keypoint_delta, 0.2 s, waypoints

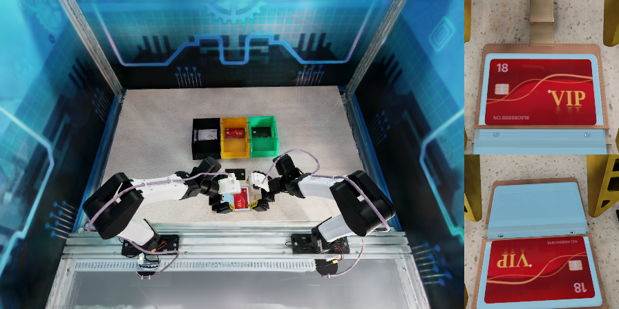R 57 898 347, -84 55 -4, -3 3 100, 90. L -14 900 339, 66 75 2, 5 -1 -100, 89. Camera 942, -1 86 50, 100 1 0

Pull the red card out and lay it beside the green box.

R501512499496492503491486494 L509504500498506498497502507
